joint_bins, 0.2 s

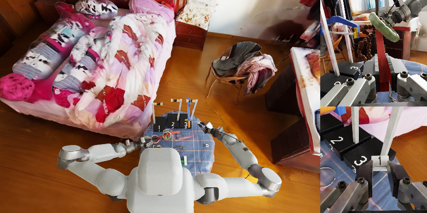R joints -38 11 -23 93 57 6 -22, 535 -307 179, 68 54 -49, 68 -73 13, 21. L joints -10 -26 94 -107 -58 -43 12, 374 25 245, 34 -94 -6, -94 -34 0, 10. Camera -100 -13 1442, 53 2 -84, 2 -100 -1

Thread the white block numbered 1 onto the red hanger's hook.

129 124 129 127 119 149 109 0 130 129 124 128 128 130 131 0
